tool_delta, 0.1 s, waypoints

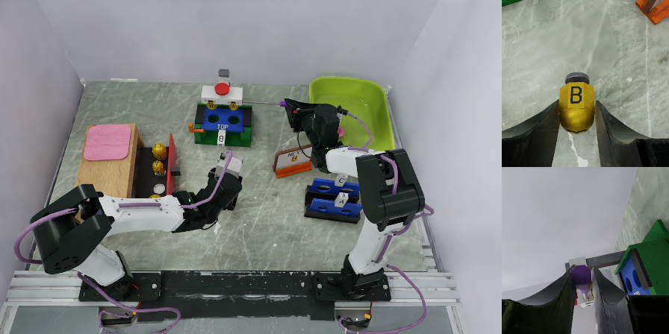R 145 766 679, -20 21 96, -1 98 -22, 16. L -34 864 437, 27 55 79, 94 3 -34, 36. Camera 946, 3 86 51, 100 -4 0

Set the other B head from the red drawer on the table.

R500500500500500499493 L516502510503529494464
